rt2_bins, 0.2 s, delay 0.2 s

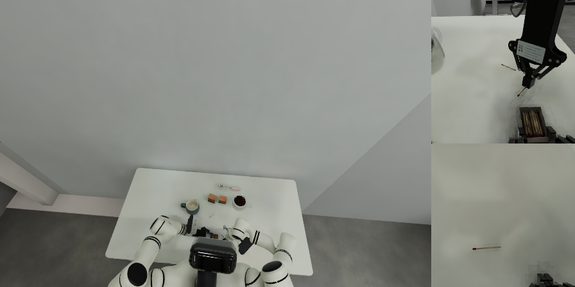R 239 -111 27, 11 12 -99, -68 73 1, 2. L 251 -17 16, -6 -78 -62, -100 8 1, 31. Camera -43 -13 1319, 62 -3 -79, -1 -100 3

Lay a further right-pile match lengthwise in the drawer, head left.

0 128 144 126 135 120 187 255 128 128 128 128 128 128 132
